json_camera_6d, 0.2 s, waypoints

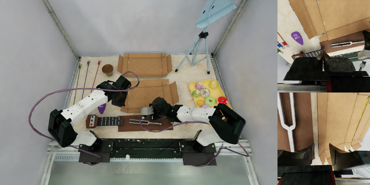R 120 117 984, -40 3 92, -6 -100 1, 54. L -106 76 903, 13 19 97, 96 21 -17, 0. Camera 960, -4 -50 -87
{"right": {"position": [0.120, 0.117, 0.984], "rotation": [-0.916, 0.050, -0.399, -0.058, -0.998, 0.009], "gripper": 0.054}, "left": {"position": [-0.106, 0.076, 0.903], "rotation": [0.238, -0.960, 0.151, 0.962, 0.212, -0.170], "gripper": 0.000}}

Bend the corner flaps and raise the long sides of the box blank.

{"right": {"position": [0.128, 0.126, 0.990], "rotation": [-0.915, 0.032, -0.402, -0.051, -0.998, 0.037], "gripper": 0.053}, "left": {"position": [-0.106, 0.076, 0.903], "rotation": [0.234, -0.960, 0.152, 0.964, 0.208, -0.168], "gripper": 0.000}}
